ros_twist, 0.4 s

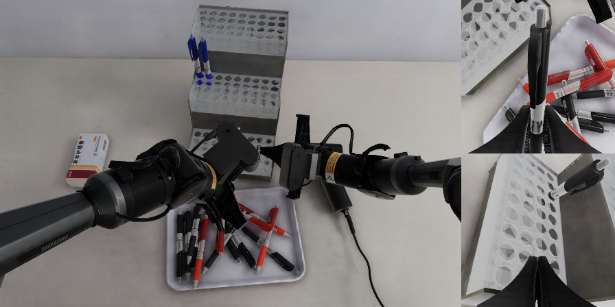R 417 -42 73, 44 79 -44, 77 -7 63, 0. L 295 43 142, 37 -21 -90, -72 -68 -14, 10. Camera 12 5 718, 52 4 -85, 4 -100 -2

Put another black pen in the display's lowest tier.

right_twist: {linear: {x: 0.002, y: -0.002, z: -0.015}, angular: {x: 0.00, y: 0.00, z: 0.00}}
right_gripper: {position: 0.000}
left_twist: {linear: {x: 0.096, y: 0.049, z: 0.021}, angular: {x: -0.26, y: -0.38, z: 0.11}}
left_gripper: {position: 0.000}
